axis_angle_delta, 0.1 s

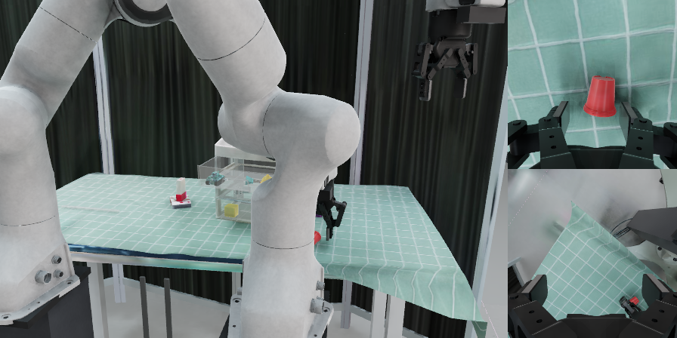R 203 -528 373, -1 -1 -100, -61 79 0, 85. L 312 -296 26, 16 -3 -99, 17 99 0, 46. Camera -732 -339 468, 95 18 -26, 19 -98 0

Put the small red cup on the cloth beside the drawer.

right position: 0.0 0.0 0.0
left position: 0.6 -0.8 0.2; rotation: -0.10 -0.96 -0.25 1.7; gripper: 4.6
